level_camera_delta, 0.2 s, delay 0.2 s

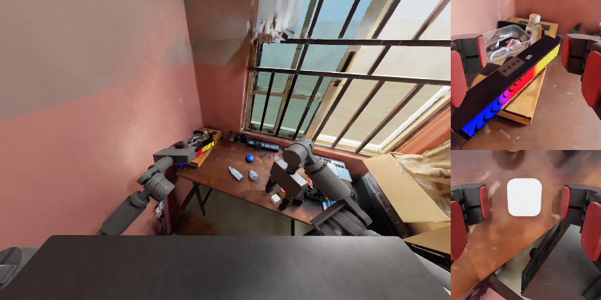R 317 770 377, 3 100 1, 43 0 -90, 106. L -237 560 662, 9 43 90, 100 -1 -10, 106. Base. Head 0 43. Camera 795, 0 68 73, 100 0 0

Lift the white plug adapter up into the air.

R500505499500500500459 L500500500500500500500 B500500500 E500500
